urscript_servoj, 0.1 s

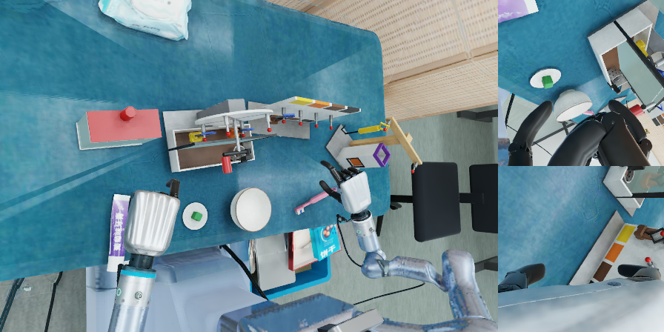R joints 19 -94 2 -73 -104 87 -28, 351 -202 128, 44 40 -80, 61 52 59, 80, tips -13 81 132, -25 146 145, -25 80 84, -39 82 69, -57 80 61. L joints -11 -74 1 -100 91 78 20, 308 258 137, 16 -71 -68, 89 -19 41, 55, tips 31 86 125, 57 130 143, 46 80 85, 53 84 62, 67 80 48. Camera 347 493 797, 4 -56 -83, -4 -83 55
servoj([0.3260, -1.6415, 0.0325, -1.2770, -1.8165, 1.5132, -0.4973]) # right
rq_move(61) # right
set_thumb([-0.013, 0.081, 0.132]) # right
set_index([-0.025, 0.146, 0.145]) # right
set_middle([-0.025, 0.080, 0.084]) # right
set_ring([-0.039, 0.082, 0.069]) # right
set_little([-0.057, 0.080, 0.061]) # right
servoj([-0.2001, -1.2831, 0.0221, -1.7424, 1.5900, 1.3678, 0.3510]) # left
rq_move(116) # left
set_thumb([0.031, 0.086, 0.125]) # left
set_index([0.057, 0.130, 0.143]) # left
set_middle([0.046, 0.080, 0.085]) # left
set_ring([0.053, 0.084, 0.062]) # left
set_little([0.067, 0.080, 0.048]) # left

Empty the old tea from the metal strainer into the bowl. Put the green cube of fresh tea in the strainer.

servoj([0.3784, -1.6991, 0.0316, -1.2302, -1.8698, 1.4975, -0.6305]) # right
rq_move(94) # right
set_thumb([-0.013, 0.084, 0.130]) # right
set_index([-0.025, 0.142, 0.145]) # right
servoj([-0.2685, -1.2627, 0.0425, -1.8109, 1.5403, 1.2559, 0.4068]) # left
rq_move(144) # left
set_thumb([0.031, 0.087, 0.123]) # left
set_index([0.057, 0.126, 0.143]) # left
